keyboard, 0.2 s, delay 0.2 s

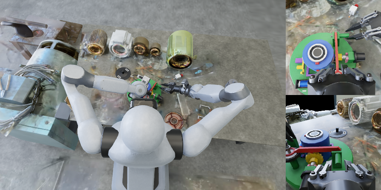R 159 1178 694, -76 49 43, 51 4 86, 33. L 52 1124 610, 24 88 41, 86 0 -52, 16. Camera 1291, 1 89 46, 100 -1 0

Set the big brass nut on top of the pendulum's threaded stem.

R> d3 r2 s2 L> x1
